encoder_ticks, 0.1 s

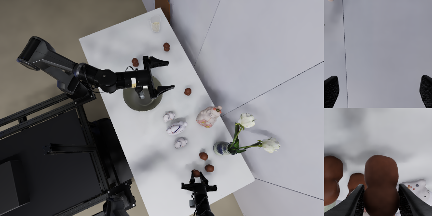R joints -29 117 -68 50 59 57, 383 -347 65, 28 58 -76, -88 48 4, 36. L joints -45 89 -74 81 33 92, 408 65 375, 95 -20 -23, 21 98 1, 88. Camera 279 -163 953, 10 21 -97, 91 -41 0
1722,3383,1272,2623,2716,2693,36,1538,3055,1211,2973,2427,3096,88

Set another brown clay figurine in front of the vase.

1716,3404,1269,2637,2692,2671,0,1538,3055,1211,2973,2427,3096,88
